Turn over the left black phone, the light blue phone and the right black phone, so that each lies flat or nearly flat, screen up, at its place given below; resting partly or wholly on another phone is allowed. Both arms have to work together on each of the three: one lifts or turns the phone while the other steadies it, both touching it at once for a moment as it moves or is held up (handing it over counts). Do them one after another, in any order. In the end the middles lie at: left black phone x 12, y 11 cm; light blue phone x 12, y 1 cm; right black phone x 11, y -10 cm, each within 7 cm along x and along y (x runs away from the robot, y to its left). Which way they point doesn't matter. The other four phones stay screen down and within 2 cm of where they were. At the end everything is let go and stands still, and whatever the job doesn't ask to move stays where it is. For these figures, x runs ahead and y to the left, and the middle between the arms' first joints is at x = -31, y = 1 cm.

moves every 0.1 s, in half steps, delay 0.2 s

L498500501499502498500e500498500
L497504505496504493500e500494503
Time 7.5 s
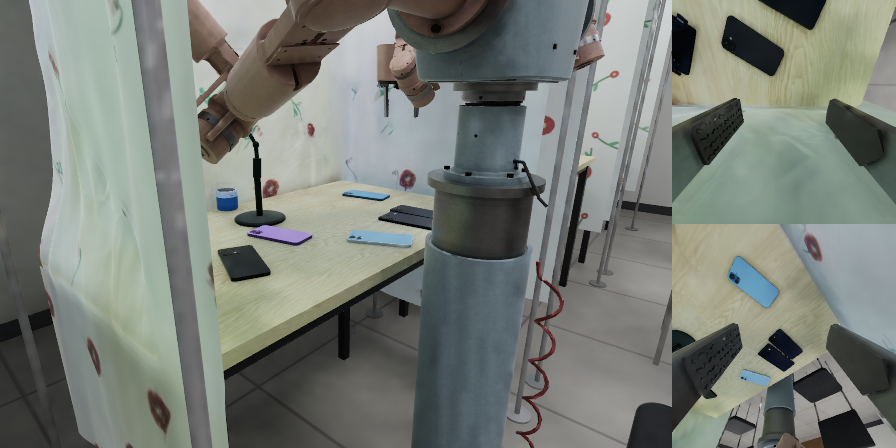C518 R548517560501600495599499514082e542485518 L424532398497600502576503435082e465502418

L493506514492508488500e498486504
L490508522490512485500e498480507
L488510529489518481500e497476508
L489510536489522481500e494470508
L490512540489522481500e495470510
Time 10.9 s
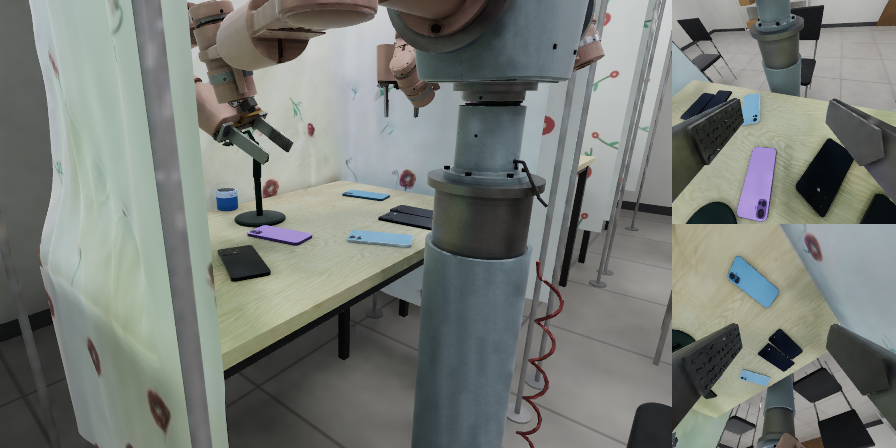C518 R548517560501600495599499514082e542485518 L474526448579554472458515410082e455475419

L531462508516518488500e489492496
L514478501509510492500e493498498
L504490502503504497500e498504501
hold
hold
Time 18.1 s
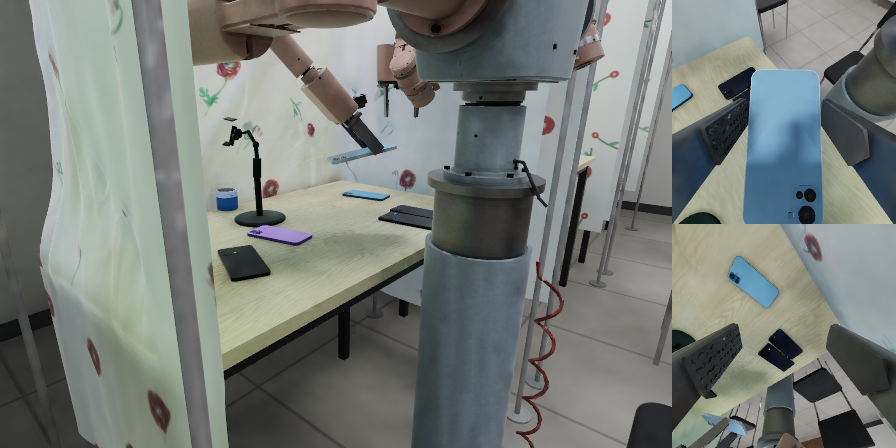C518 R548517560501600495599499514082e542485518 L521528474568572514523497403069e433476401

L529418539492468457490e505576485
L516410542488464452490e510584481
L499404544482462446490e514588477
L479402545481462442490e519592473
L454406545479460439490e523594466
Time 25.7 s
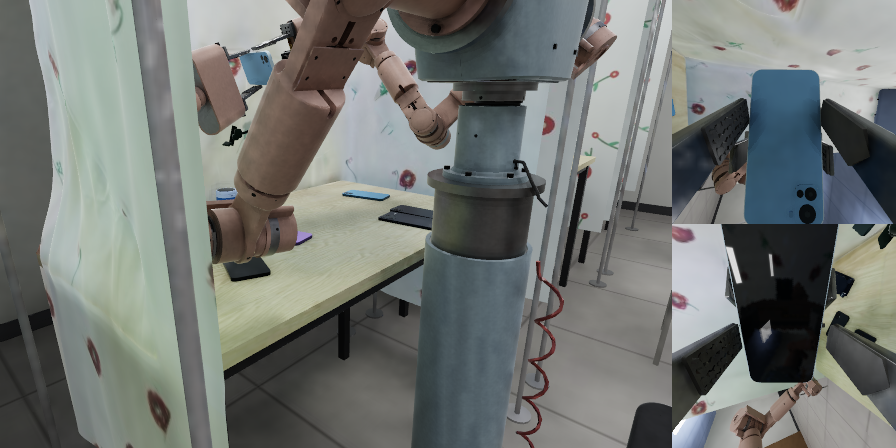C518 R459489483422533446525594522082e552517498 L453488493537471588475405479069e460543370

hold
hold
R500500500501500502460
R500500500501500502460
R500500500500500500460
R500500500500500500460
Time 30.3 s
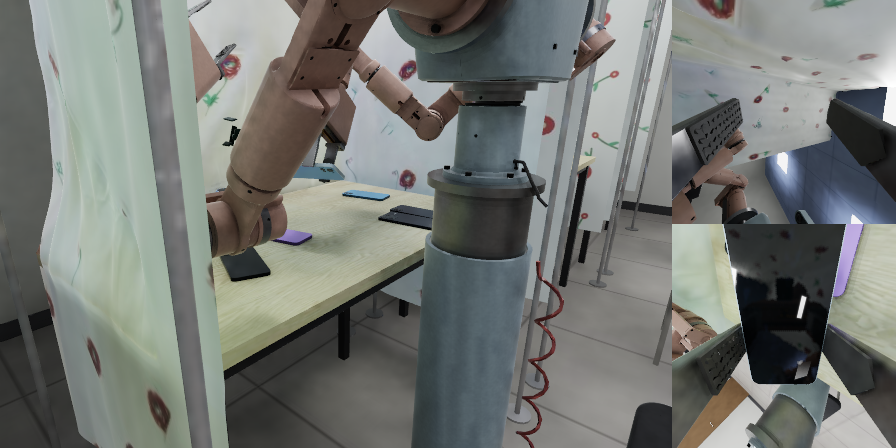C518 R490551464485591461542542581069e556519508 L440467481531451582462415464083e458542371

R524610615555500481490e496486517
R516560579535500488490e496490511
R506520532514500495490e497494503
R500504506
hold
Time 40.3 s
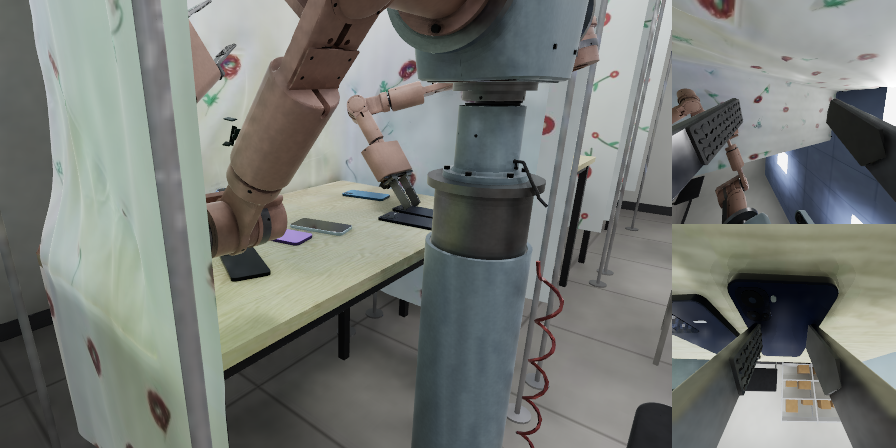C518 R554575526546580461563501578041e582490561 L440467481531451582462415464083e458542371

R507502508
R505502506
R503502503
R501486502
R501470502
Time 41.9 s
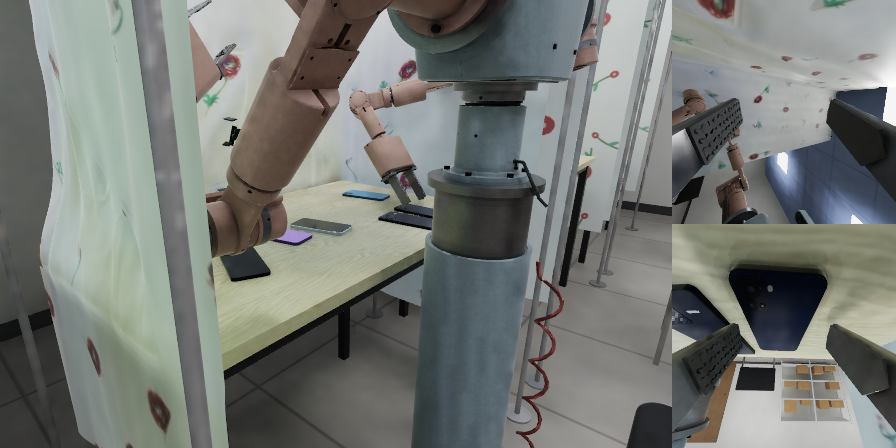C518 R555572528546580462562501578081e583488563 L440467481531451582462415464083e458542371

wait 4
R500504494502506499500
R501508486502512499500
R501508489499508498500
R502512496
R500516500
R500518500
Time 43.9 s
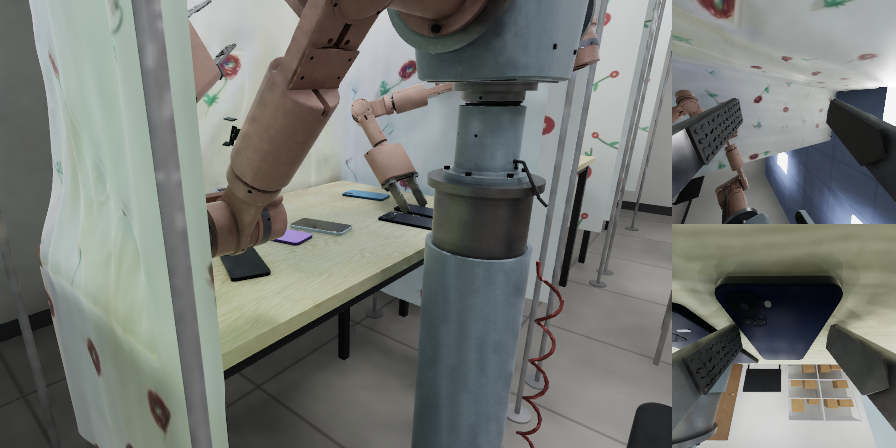C518 R556577527545579459567500574081e584491562 L440467481531451582462415464083e458542371

R500504500
R500506500
R498506501
R500500500
hold
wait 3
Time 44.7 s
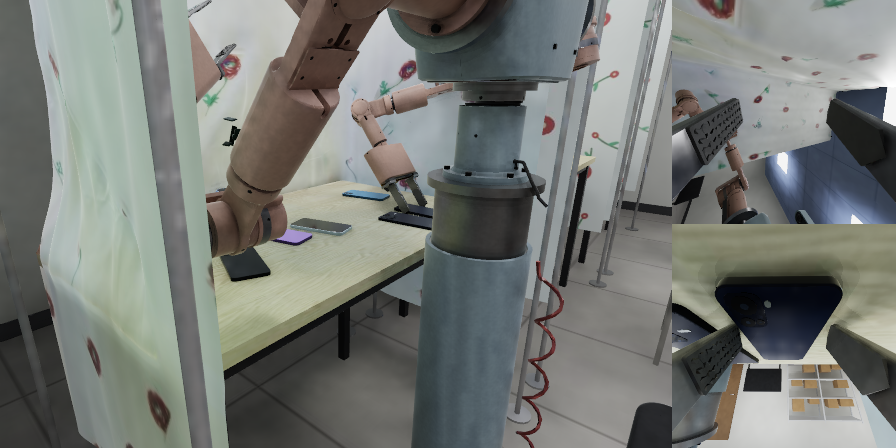C518 R556577527545579459567500574081e584491562 L440467481531451582462415464083e458542371

R498502501500500500460
R498500501500500500460
R500500500500500500460
R500502500500500500460
R500456500500500500460
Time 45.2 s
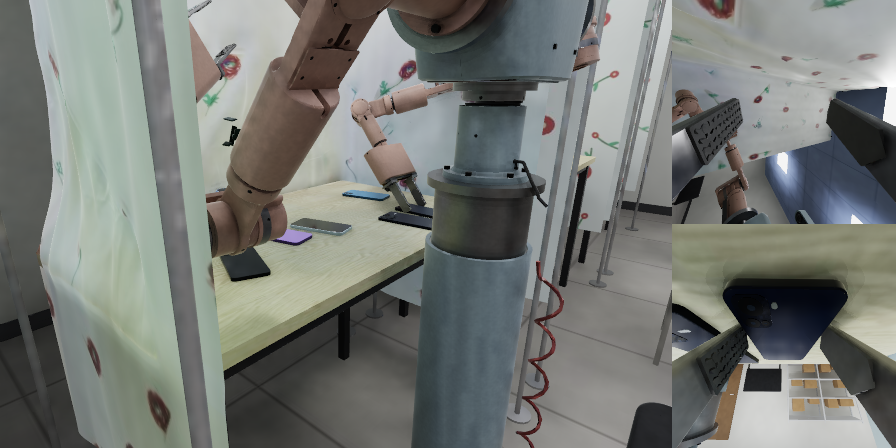C518 R556577527545579459567500574069e584491562 L440467481531451582462415464083e458542371

R500410500
R467394499492506494490
R439400500485516486490
R455444497489512491490
R483482496
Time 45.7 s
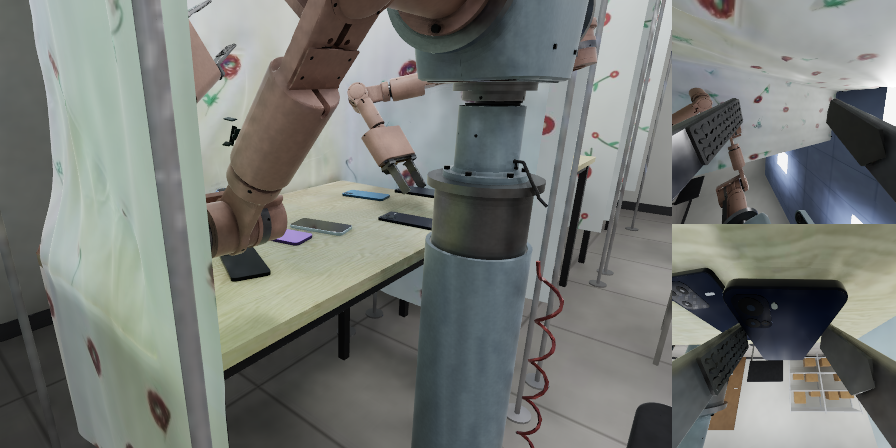C518 R551559527548574453571499570069e581485563 L440467481531451582462415464083e458542371

hold
hold
hold
R496498495500500503490e500500500
R481496485495500507490e497504497
R461490468492498512490e489510491
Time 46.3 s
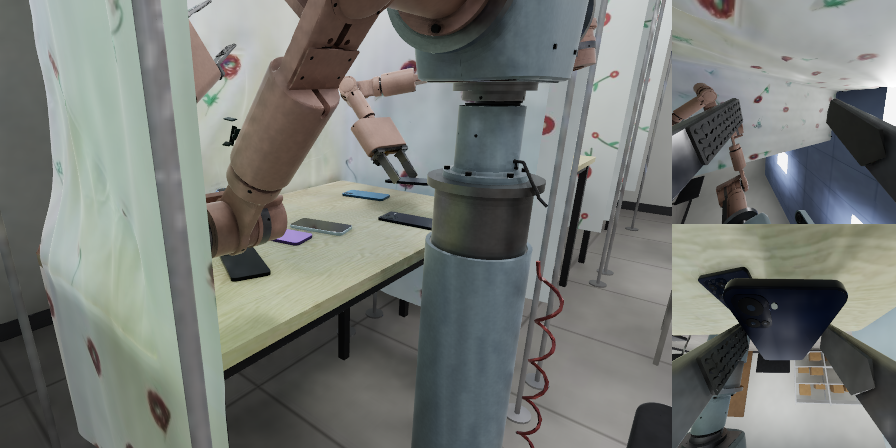C518 R548557526547573451572501570069e576484559 L440467481531451582462415464083e458542371

R439484452487500519490e485514486
R422476438483500526490e484518485
R408464429478502530490e481522482
R399450421477504534490e480524477
R390436420475506538490e480524477
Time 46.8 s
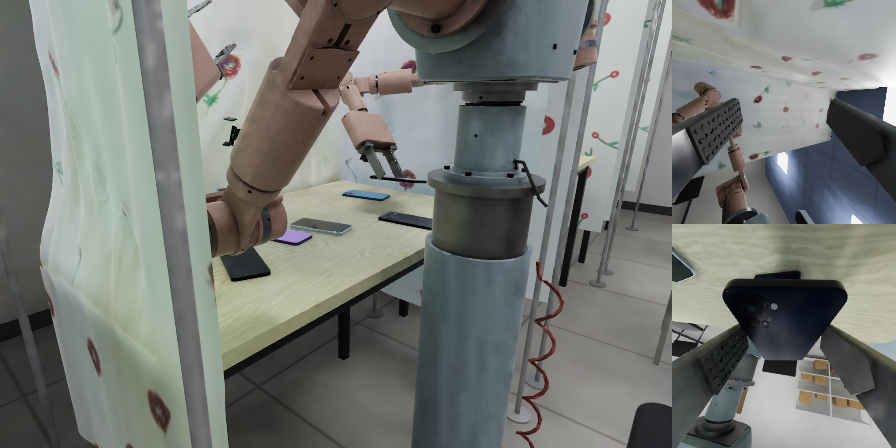C518 R531551514533574441571522567069e573487556 L440467481531451582462415464083e458542371

R387420423473508539490e478524474
R386406430470510539490e476524473
R389394440469512540490e478522472
R394386455469516540490e480522475
R403380471470518539490e482522476
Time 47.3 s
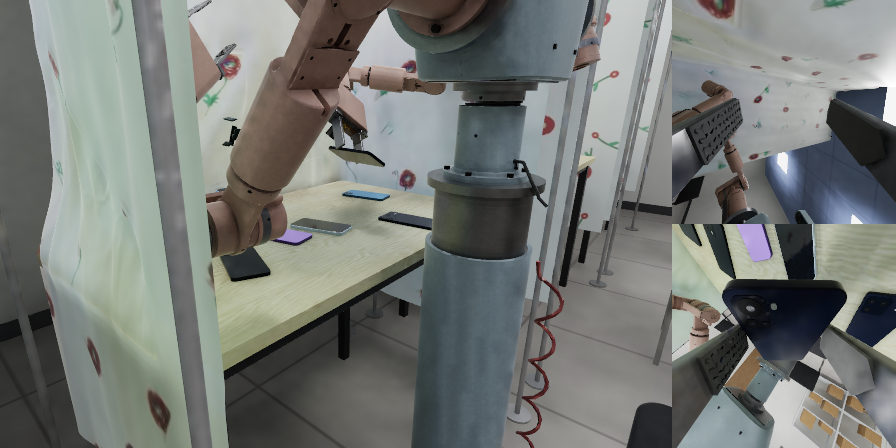C518 R503530496503564423560560552069e567493550 L440467481531451582462415464083e458542371

R413378486471518536490e482520476
R423380501471518534490e482516476
R434388513474520531490e484516479
R445398522476520527490e488514484
R457412527480516523490e491510487
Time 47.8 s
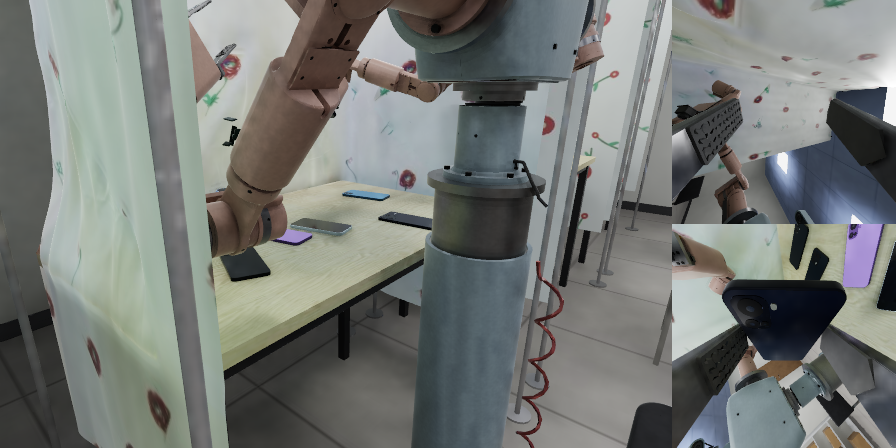C518 R481500494472539412543587525069e563497544 L440467481531451582462415464083e458542371

R468430528483514517490e492508488
R479450524488512513490e495508491
R489472515491506508490e498506494
R497488505e499500498
R498496501
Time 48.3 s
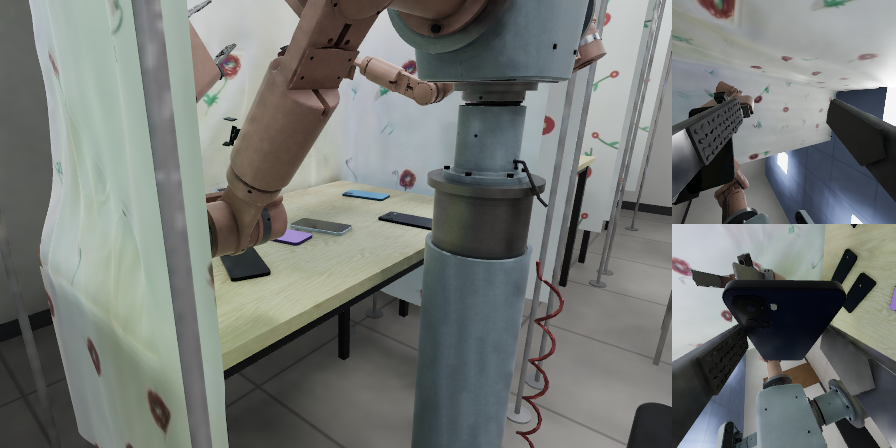C518 R474485499458523412532594509069e561499542 L440467481531451582462415464083e458542371

hold
hold
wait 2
L533524511491506505500e502502499
L606576532469518514500e510506494
L652616540456524520500e517510493
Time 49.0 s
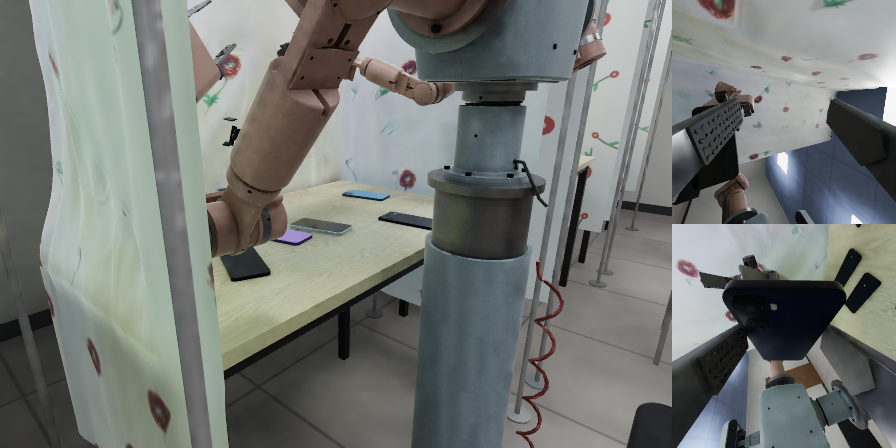C518 R474484500457521412532595507069e561499542 L441468482532453582462414465083e458542371

L625598524465518518500e517510493
L555546508485508508500e509504495
L511510501
hold
hold
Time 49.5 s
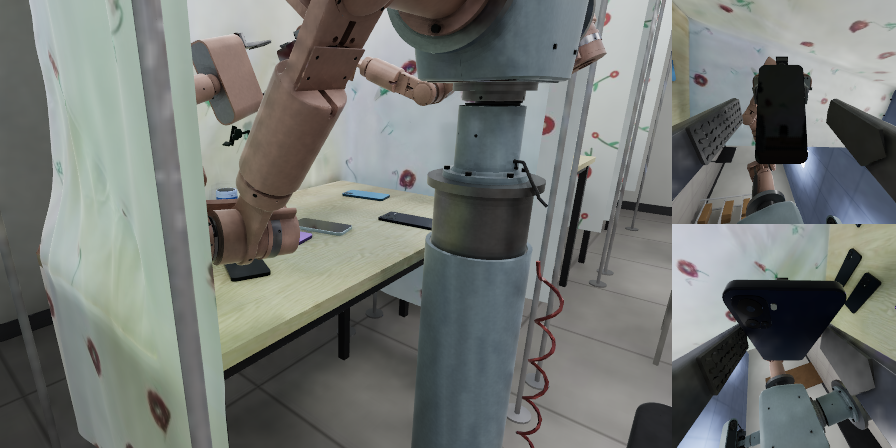C518 R474484500457521412532595507069e561499542 L467486488548477585469405492083e461544370

hold
L509500508497500500500e508500509
L526498520496498501500e525502526
L528496523e531504529
L518496511e517502517
L505498503
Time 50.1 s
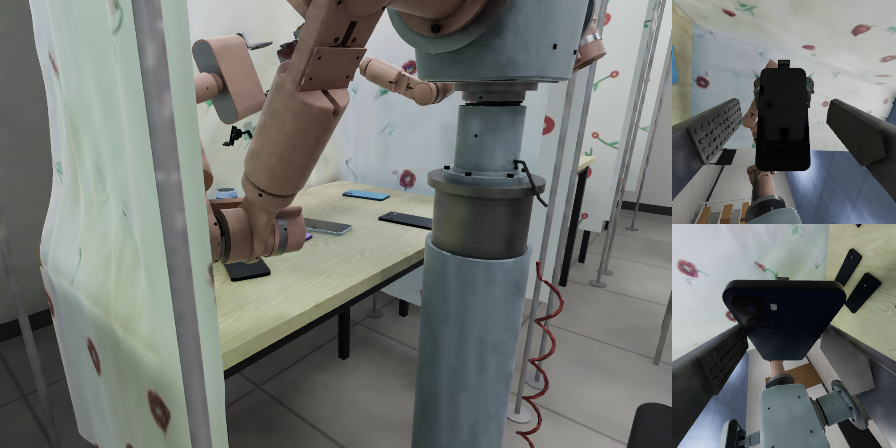C518 R474484500457521412532595507069e561499542 L468486490546479586469405494083e463544372

hold
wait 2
L512498505e509500508
L533488514500502500500e528500526
L539486517e532500533
L522490510e519500518
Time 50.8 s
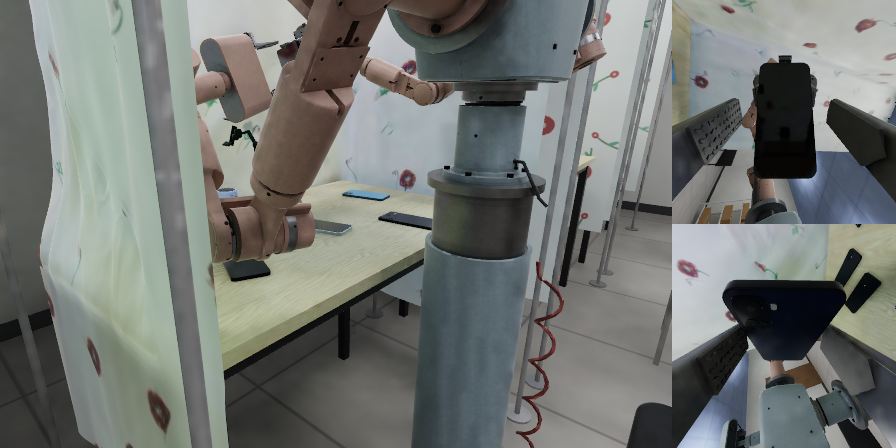C518 R474484500457521412532595507069e561499542 L471486492546479586469405494083e466544375

L505496503
hold
hold
hold
L500500500500500500460
L500500500500500500460
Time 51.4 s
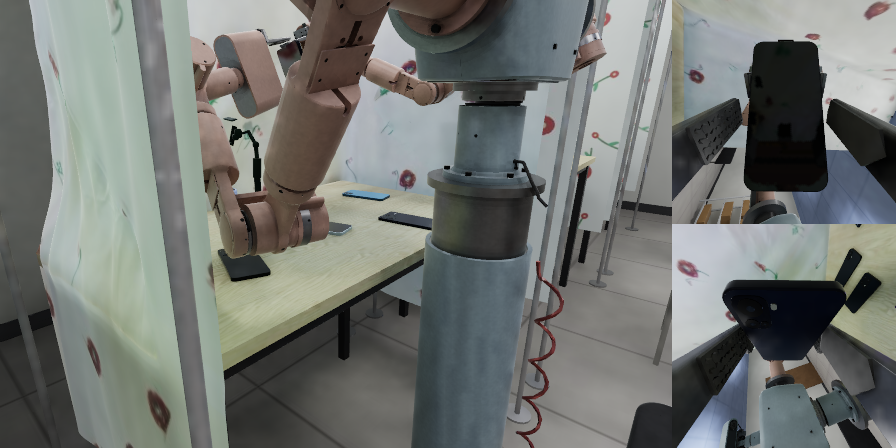C518 R474484500457521412532595507069e561499542 L476484494548479585469405494083e470544379

L500500500500500500460
L500500500500500500460
L502500499500500500460
hold
hold
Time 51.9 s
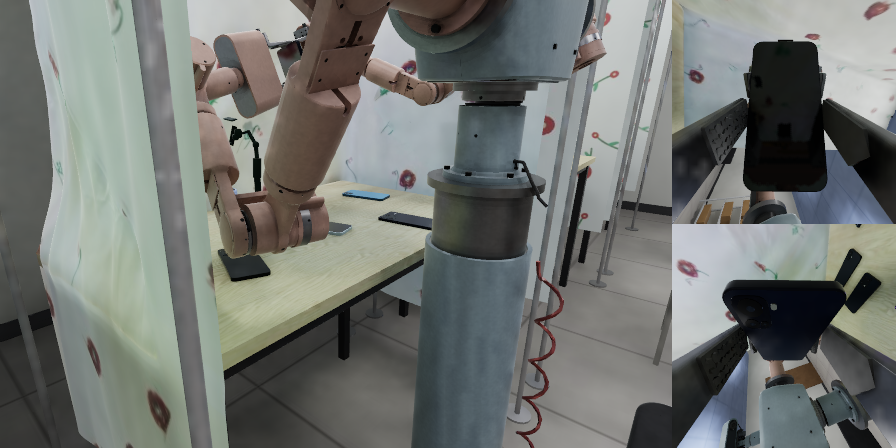C518 R474484500457521412531595507069e561499542 L476484494548479585469405494069e470544379

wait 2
R500500500500500500514
R500500500500500500514
R512496505500500500509
R522492510
R525490510
R525492513
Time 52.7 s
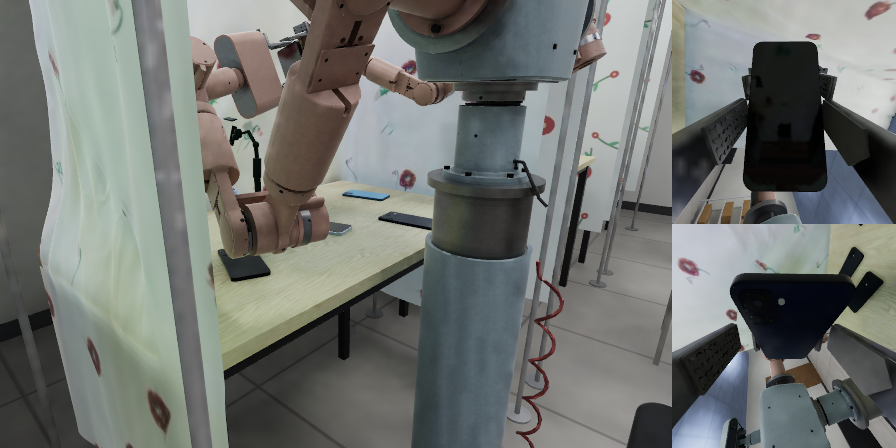C518 R475483500457521412531595507084e562500542 L476484493548479585470405494069e470544379

R521454521492500509500
R519416528483500517500
R519400531479500518500
R519398531479500518500
R513440518488500511500
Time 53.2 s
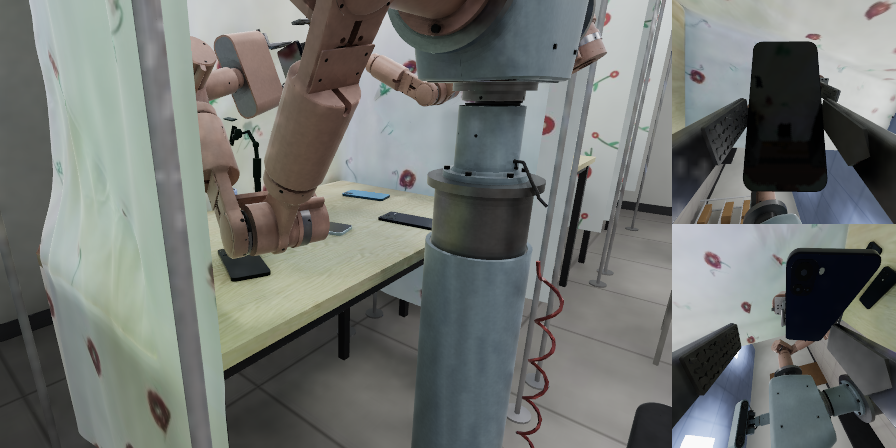C518 R480471505456510411523597500084e563500544 L476484493548479585470405494069e470544379

R505484506
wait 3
L508504506498502501490e498498504
L528520520496504511490e495494510
L556540536494508527490e489486518
L580562549492510539490e486480526
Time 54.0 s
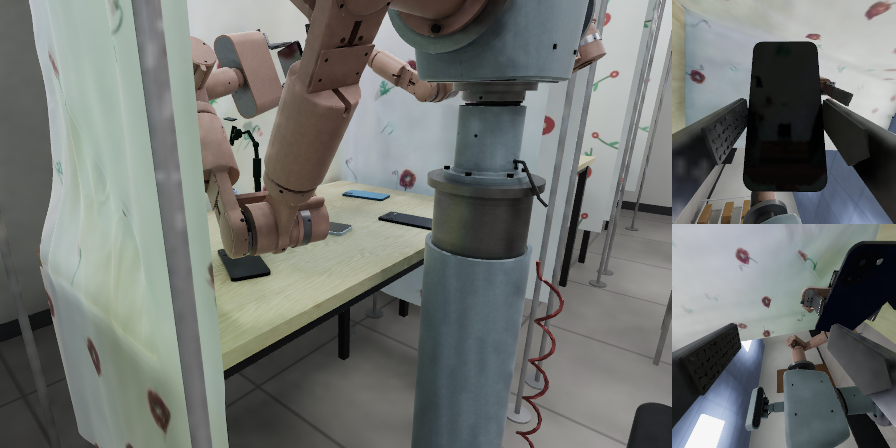C518 R483460508456500410517598492084e563498545 L478486495549482585472404496069e469543380

L600580556490514549490e484474533
L611602557490518559490e482468540
L613622553491522569490e481462546
L605640544489524576490e483458550
L584654532492524582490e484454549
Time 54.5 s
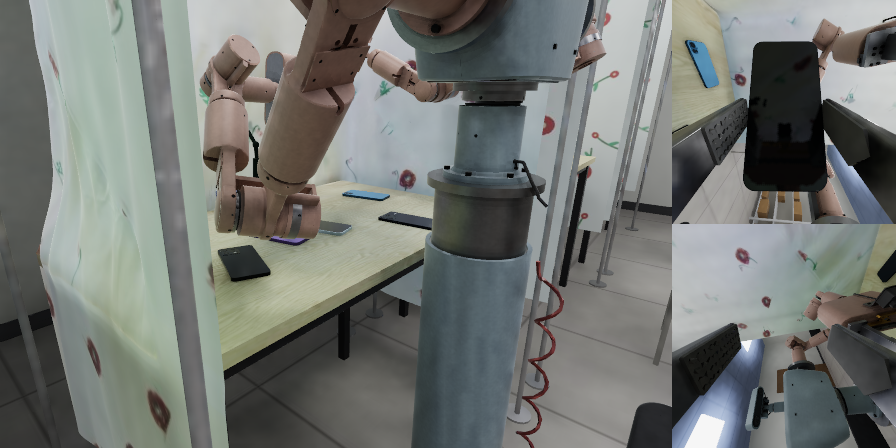C518 R483460508456500410517598492084e563498545 L500507507560511579514401504069e466538386

L558660524494526585490e487454546
L530658516496528586490e491452548
L504648510496530586490e494452548
L478632506497528582490e497454542
L459610504498526576490e498460537
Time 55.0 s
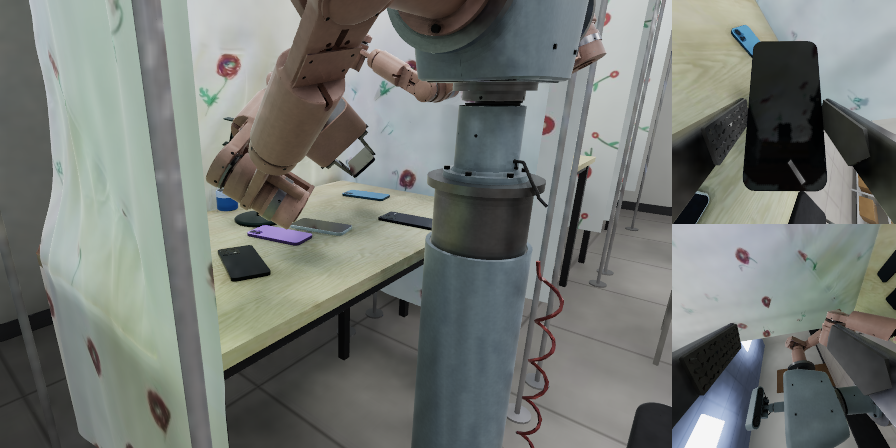C518 R483460508456500410517598492084e563498545 L516551514547564561583444495069e463526399

L449588505498524568490e501464531
L449564505498520555490e501470526
L456544504499514541490e500478516
L473524502500508524490e499488508
L489508502499504508490e500496503
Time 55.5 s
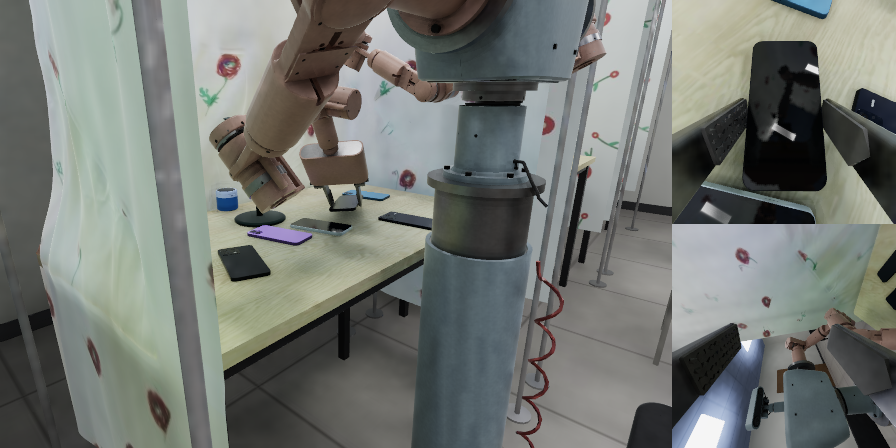C518 R483460508456500410517598492084e563498545 L505572514518582554597493478069e463518406

L496500501
hold
hold
hold
L500508500
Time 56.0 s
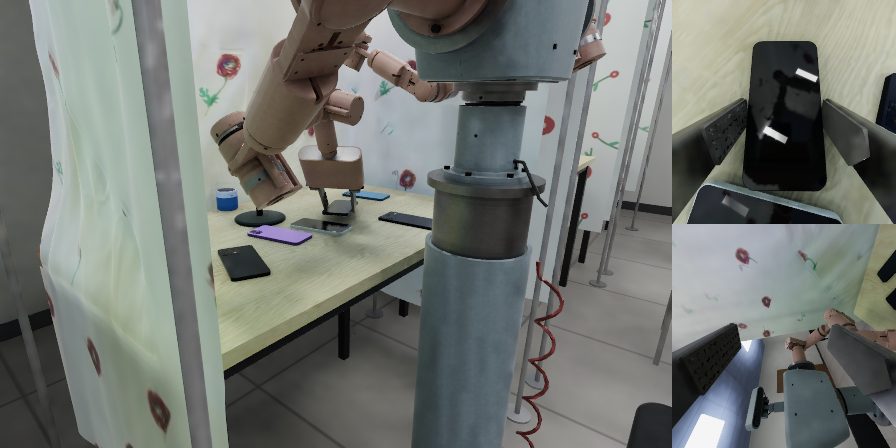C518 R483460508456500410517598492084e563498545 L502574515514584553597500475069e463516408

L500516500
L500520500
L500520500e490494498
L500514500e484488500
L497508500
L497506500
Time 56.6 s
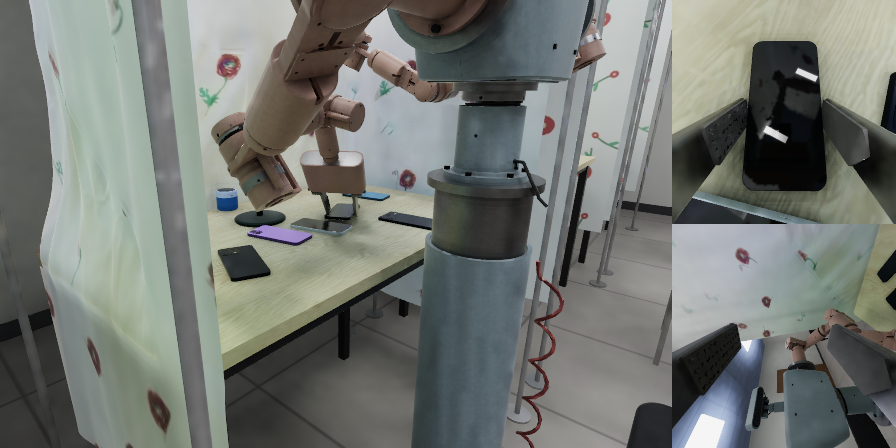C518 R483460508456500410517598492084e563498545 L504577515515583553597499474069e463516407

L500504500
L500504500
Le486486502
L500504500e484484503
L500500500
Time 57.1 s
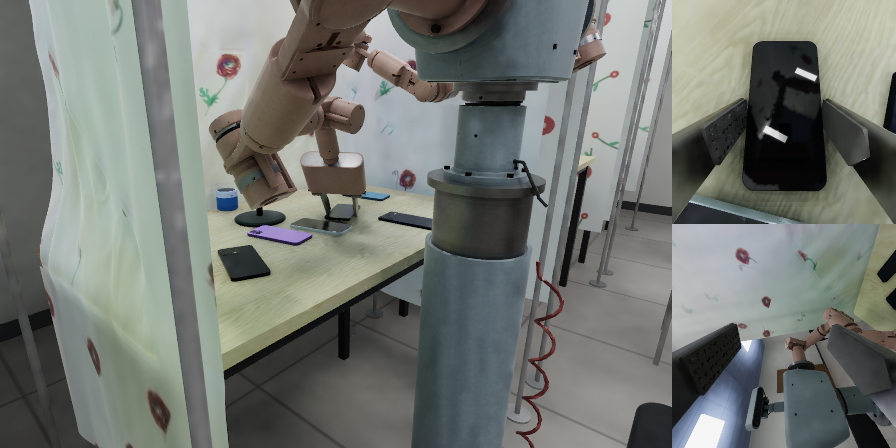C518 R483460508456500410517598492084e563498545 L504578516515583554597499475069e462515408

L500500500
hold
L499500498
L500498497
hold
L499500498
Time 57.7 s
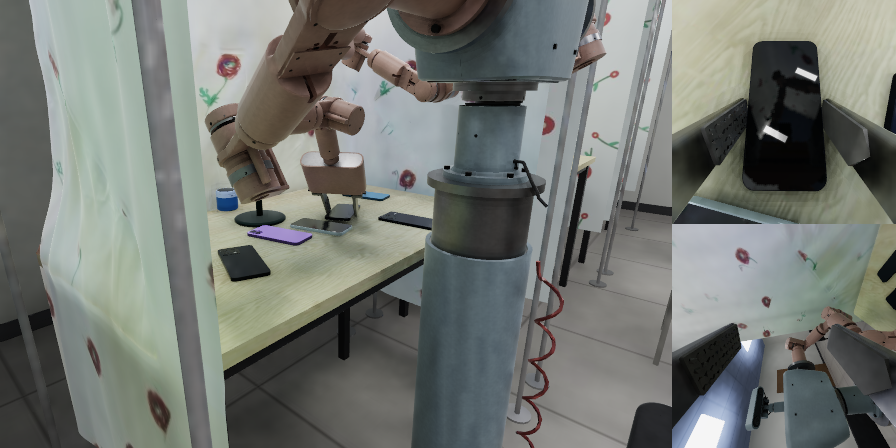C518 R483460508456500410517598492084e563498545 L504578516515583554597499474069e460513408

L497498500
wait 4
L500498500500500500514
L500498500500500500514
L500454500500500500509
L500408500
